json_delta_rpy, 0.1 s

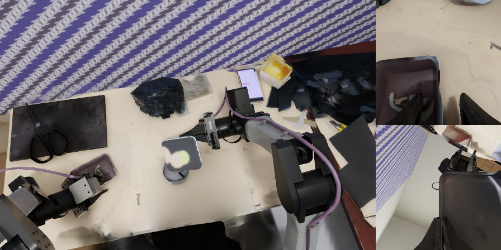R 356 30 127, -20 98 -7, -86 -21 -47, 2. L 241 277 34, 48 -66 -58, -86 -49 -16, 35. Camera 62 27 875, 40 -1 -92, -1 -100 0

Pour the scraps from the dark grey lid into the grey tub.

{"right": {"position": {"x": 0.3, "y": 0.3, "z": 0.1}, "rotation": {"roll": -0.2, "pitch": -0.2, "yaw": 0.1}, "grip": 0.00}}
